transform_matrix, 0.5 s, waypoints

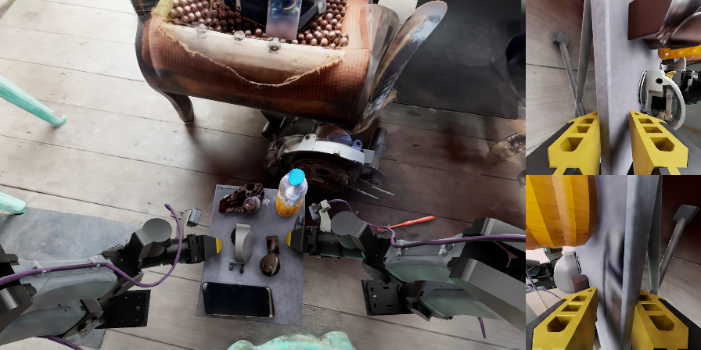R 143 -99 165, 17 80 -57, -7 -57 -82, 31. L 140 106 167, 16 -80 -58, -8 -60 80, 28. Camera 64 -13 855, 36 -2 -93, -4 -100 1
right matrix: 0.982 -0.074 0.175 0.143 -0.186 -0.571 0.800 -0.099 0.041 -0.818 -0.574 0.165; gripper: 0.031
left matrix: 0.984 -0.079 0.158 0.140 0.080 -0.597 -0.798 0.106 0.158 0.798 -0.582 0.167; gripper: 0.028

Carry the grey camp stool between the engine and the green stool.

right matrix: 0.981 -0.098 0.165 0.143 -0.192 -0.519 0.833 -0.097 0.004 -0.849 -0.528 0.172; gripper: 0.070
left matrix: 0.950 0.001 0.312 0.165 0.231 -0.674 -0.701 0.129 0.210 0.739 -0.641 0.143; gripper: 0.070
